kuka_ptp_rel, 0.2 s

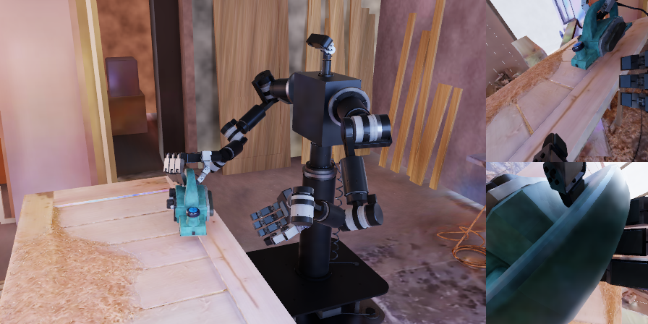R joints 146 -84 -144 -41 83 -21 -35, 595 100 997, 6 38 -92, -100 9 -3, 0, tips -106 -72 125, -86 -82 118, -55 -88 107, -33 -106 98. L joints -82 -43 -144 93 -98 -136 -28, 414 450 935, 92 2 -38, 1 -100 -3, 114, tips -112 42 144, -161 174 130, -136 196 130, -109 215 122. Camera 934 1682 1689, -32 -88 -34, -94 34 0

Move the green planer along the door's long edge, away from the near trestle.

R: PTP_REL {A1 3.10, A2 -7.28, A3 -0.93, A4 8.88, A5 -6.09, A6 1.71, A7 4.96}
